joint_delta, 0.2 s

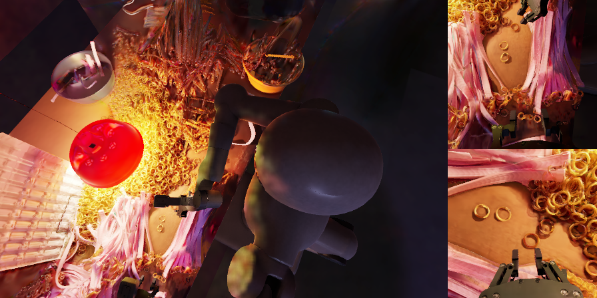R joints 70 1 -105 -99 121 5 -72, 334 165 63, 49 27 -83, 48 -88 1, 23. L joints -23 108 49 -94 -50 -12 -68, 277 417 183, 14 -56 -82, -97 -25 0, 35. Camera 123 155 1014, 15 -31 -94, -90 -44 0

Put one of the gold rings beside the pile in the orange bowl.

R500493500516501505507499 L500500500500500500500501
